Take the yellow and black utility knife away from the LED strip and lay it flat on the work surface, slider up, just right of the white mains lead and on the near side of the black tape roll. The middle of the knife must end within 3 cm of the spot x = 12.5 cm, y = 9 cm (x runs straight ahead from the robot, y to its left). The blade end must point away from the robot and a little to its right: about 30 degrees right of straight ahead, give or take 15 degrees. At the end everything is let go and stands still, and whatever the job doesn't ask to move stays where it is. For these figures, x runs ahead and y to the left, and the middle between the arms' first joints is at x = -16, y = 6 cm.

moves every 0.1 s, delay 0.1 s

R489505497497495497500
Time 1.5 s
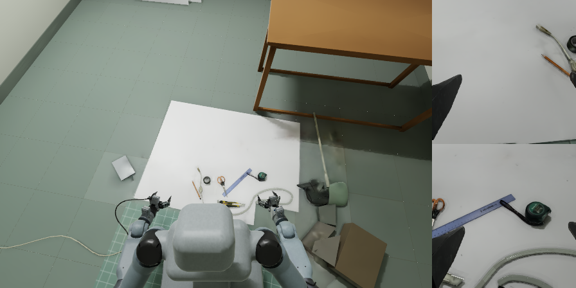C565 R577837320482559578597499523102e595745184 L410837321523559577596498473101e396752182

R477510494494490493500
R461514492491483489492
R451517490489478487492
R448518490489476486485
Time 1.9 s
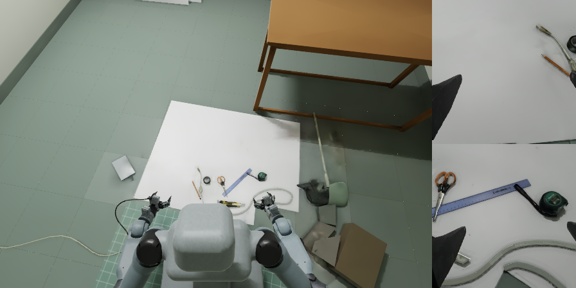C565 R565844316476573564589490545096e602746192 L410837321523559577596498473101e396752182

R449519490488476485489
R450520491488476485484
R451519492488475486489
R455521491489474487484
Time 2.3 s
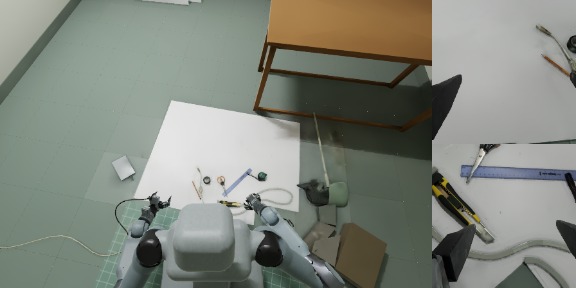C565 R546854312476589539565484575078e613749214 L410837321523559577596498473101e396752182

R472511497493485492489
R482516495491486488493e528442677
R492513495494489488500e513452641
R491523489489482482500e480447673
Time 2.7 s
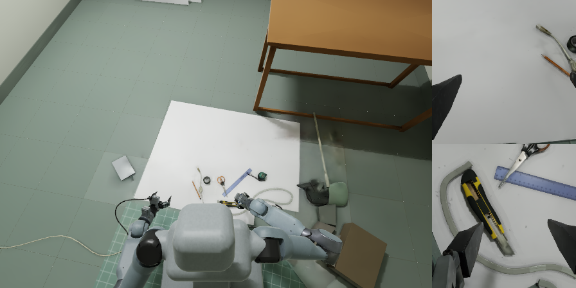C565 R529856312472592528550489586067e619749248 L410837321523559577596498473101e396752182

R497533489486475474500e440436703
R503538491485470469500e408433705
R519541498487466464500e381426695
R544538512492468462500e382424661
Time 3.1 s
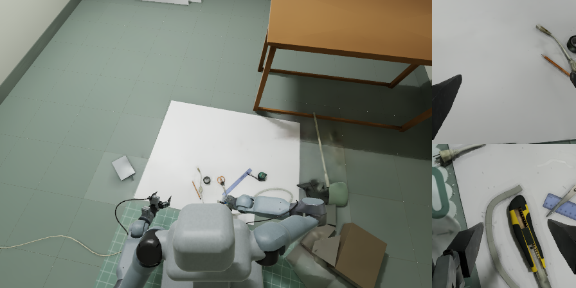C565 R509862303470595510534501594067e611746282 L410837321523559577596498473101e396752182

R557530528498473465500e392430617
R551516538503484477500e433451561
R523504525503495492500
R506502501
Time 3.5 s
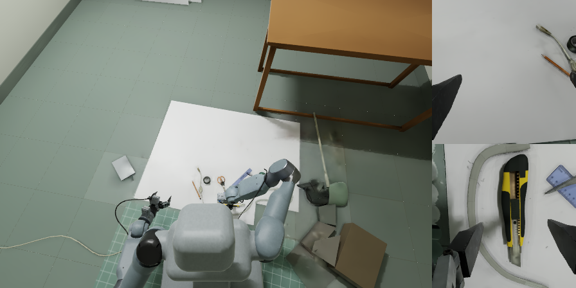C565 R521871307501600499507501600067e582729320 L410837321523559577596498473101e396752182

hold
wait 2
R501512501
R502524501
R503536501
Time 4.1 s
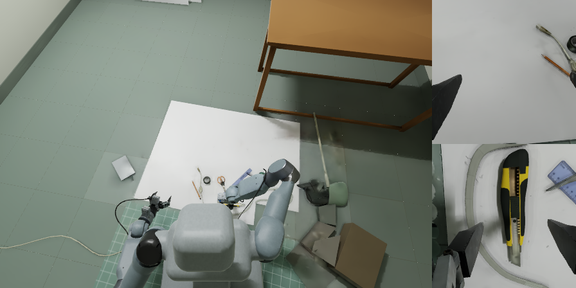C565 R521875308501600499507501600067e580731321 L410837321523559577596498473101e396752182

R503541501500501500500e472520505
R503534501e471513507
R504523504
R503514503
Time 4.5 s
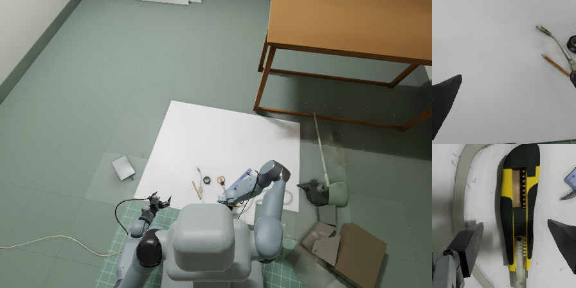C565 R522888308501600499508501600067e572737322 L410837321523559577596498473101e396752182

R501509500
R500504499e489499504
Re490497504
R501500503
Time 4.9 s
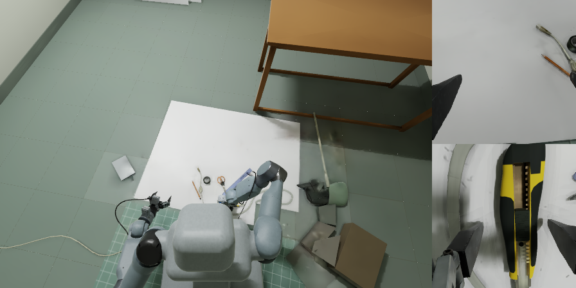C565 R522890307501600498508502600067e570738323 L410837321523559577596498473101e396752182

R501500502
hold
hold
hold
R499500501501500500460
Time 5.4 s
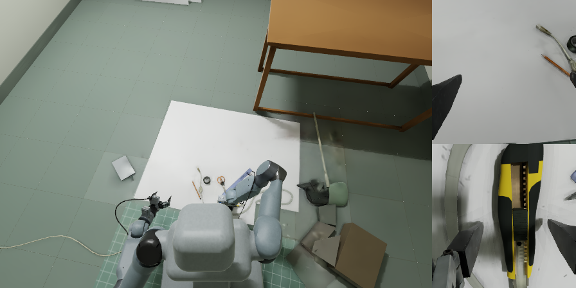C565 R522890307501600499508501600067e569738323 L410837321523559577596498473101e396752182

R500500501501500500460
R500500498500500500466
R500500499500500500485
R500500499500500500486
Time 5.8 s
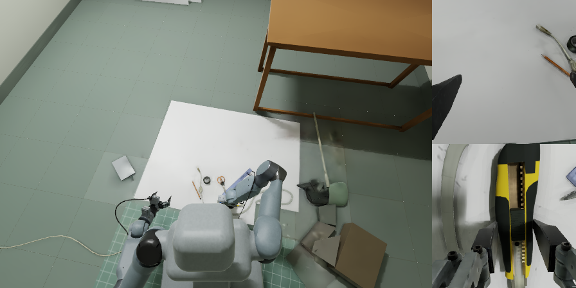C565 R522890308501600500508500600036e569737323 L410837321523559577596498473101e396752182

R500500499500500500486
R500500499500500500486
R499491499
R498483499500499500490
R492474502500487500490
R487470503500477500490e472465516
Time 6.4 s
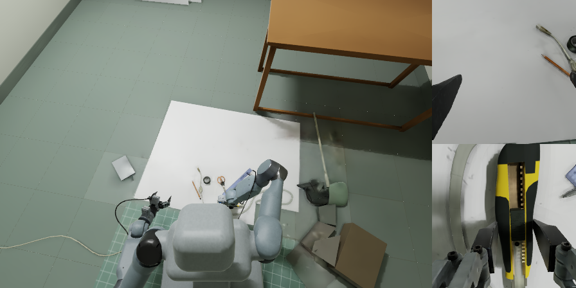C565 R521884308501600499501501600036e566732325 L410837321523559577596498473101e396752182

R478472503500472500490e461465516
R474476503500471499490
R469483504500471499490
R467488506500471500490
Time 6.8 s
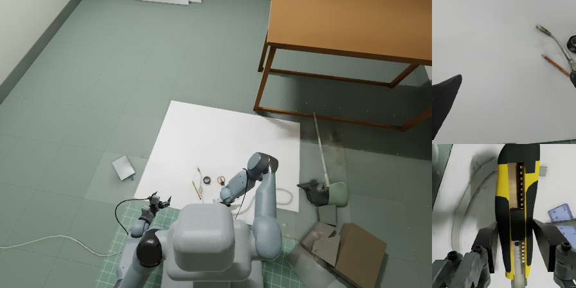C565 R510875308502600499460501592036e553722330 L410837321523559577596498473101e396752182

R466495508501471500490e470496501
R466500511502471500490e489511498
R463507507500473500490
R462510505500474500490
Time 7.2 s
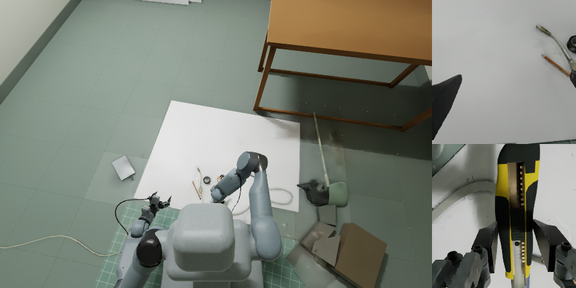C565 R497874311502600500425501566036e543723331 L410837321523559577596498473101e396752182

R469514506500477501490e503533493
R476517505500480501490e505534492
R485517504500487500490
R489514503500492500490
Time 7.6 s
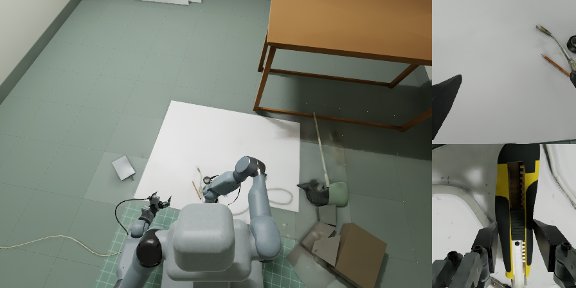C565 R488880312501600501409501542036e543733329 L410837321523559577596498473101e396752182

R495508504501496500490e502512496
R499503503e504507498
hold
R499500503
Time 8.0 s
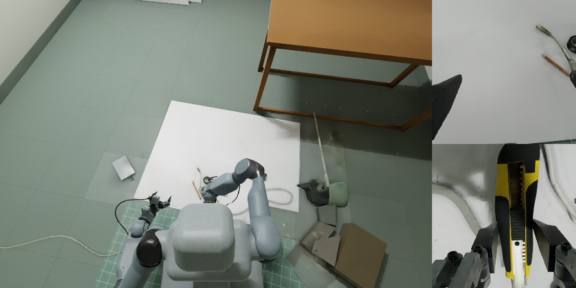C565 R486883313501600501407501537036e543737327 L410837321523559577596498473101e396752182

R499500502
R500500502
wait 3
R500507501
R500514501500501500490
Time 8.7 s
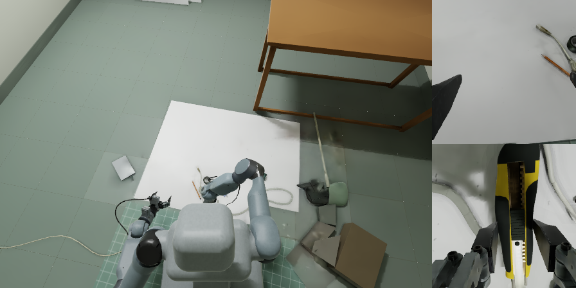C565 R486883313501600501407501537036e543739326 L410837321523559577596498473101e396752182

R500516500e511523491
R500516500e515526489
R500511498
R498506499
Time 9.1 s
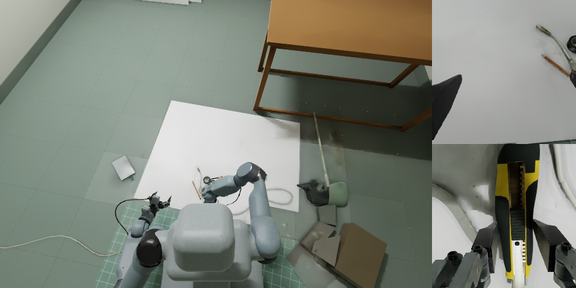C565 R487889314501600501407501538036e546746324 L410837321523559577596498473101e396752182

R499503500e507509495
Re508508496
R499500498
hold
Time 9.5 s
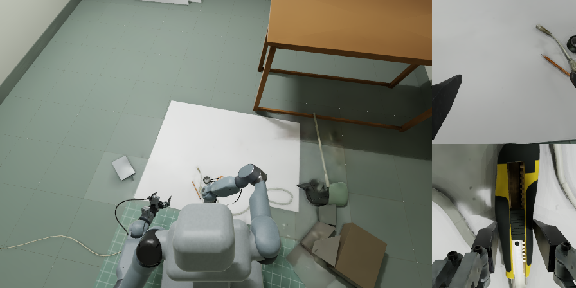C565 R486890314501600501408501538036e548748322 L410837321523559577596498473101e396752182

hold
hold
R500500500500500500524
R500500500500500500524
R500500500500500500520
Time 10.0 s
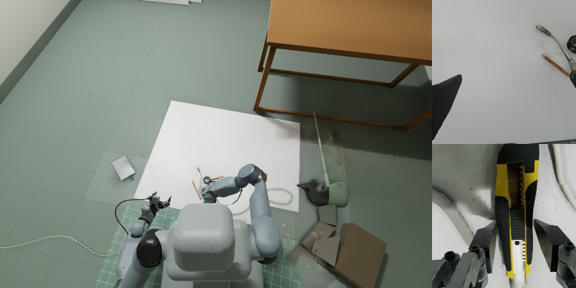C565 R486890314501600501408501538047e548749322 L410837321523559577596498473101e396752182

R500500500500500500506
hold
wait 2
R500488500
R500476500
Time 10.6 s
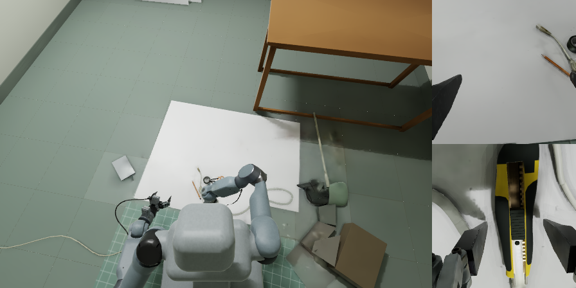C565 R487889314502600501408501538059e550747323 L410837321523559577596498473101e396752182

R499458499e524484506
R499446497e530481506
R495452496
R494463497
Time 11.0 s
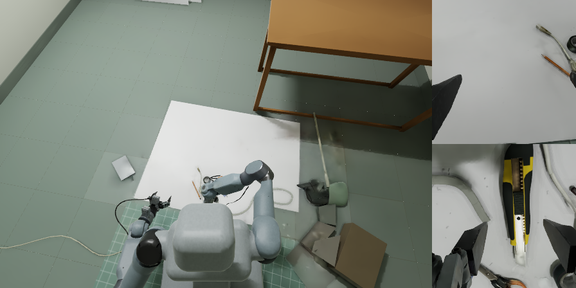C565 R487871314502600502408501538059e556741325 L410837321523559577596498473101e396752182

R498481497e510496500
R500493498e507503498
R499500496
R499500497
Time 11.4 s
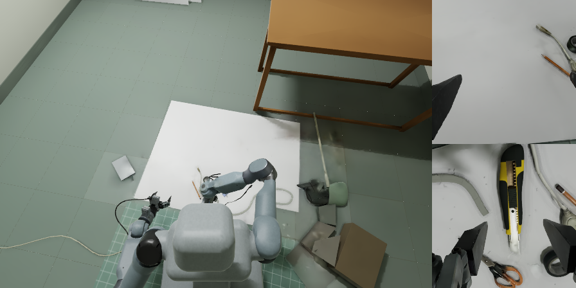C565 R486866314501600502408501538059e559739325 L410837321523559577596498473101e396752182

R499500498
hold
hold
hold
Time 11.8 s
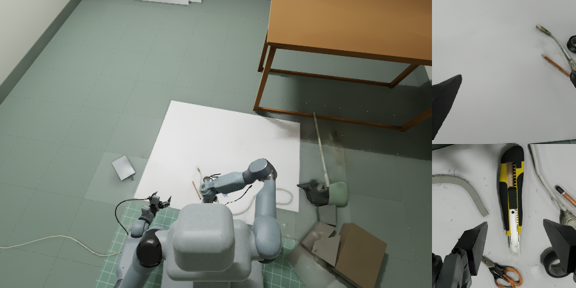C565 R486866314501600502408501538059e559739325 L410837321523559577596498473101e396752182

hold
hold
hold
hold
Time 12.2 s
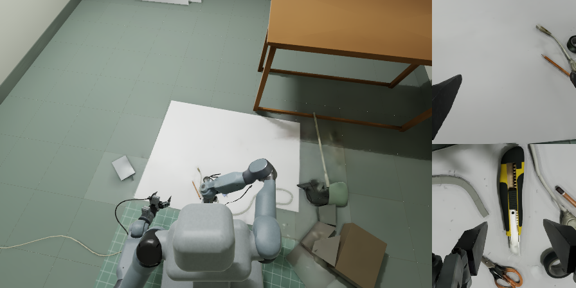C565 R486866314501600502408501538059e559739325 L410837321523559577596498473101e396752182

hold
hold
hold
hold
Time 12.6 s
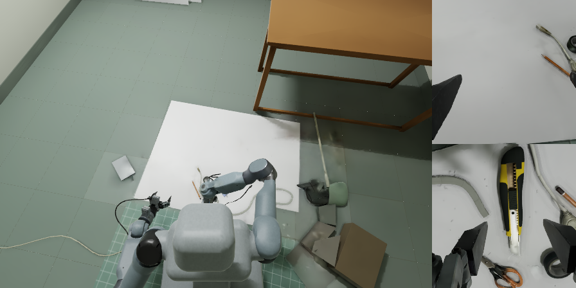C565 R486866314501600501408501538059e559739325 L410837321523559577596498473101e396752182

done
